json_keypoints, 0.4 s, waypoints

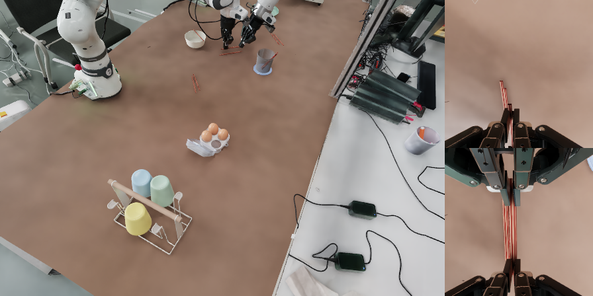R 358 6 59, 0 -1 -100, 71 -70 0, 8. L 425 72 56, -31 -31 -90, 71 -70 0, 8. Camera 848 -1139 871, -21 54 -82, 89 44 6
{"right": {"points": [358.2, 7.1, 179.0, 348.1, 16.0, 58.9, 367.7, -3.5, 59.0]}, "left": {"points": [462.5, 109.5, 163.6, 435.2, 62.3, 55.8, 415.2, 81.9, 56.0]}}

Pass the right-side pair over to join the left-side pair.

{"right": {"points": [346.8, -4.0, 180.0, 332.7, 8.9, 60.0, 360.2, -18.4, 60.1]}, "left": {"points": [463.0, 110.6, 161.4, 435.6, 63.3, 53.7, 415.6, 82.9, 53.8]}}
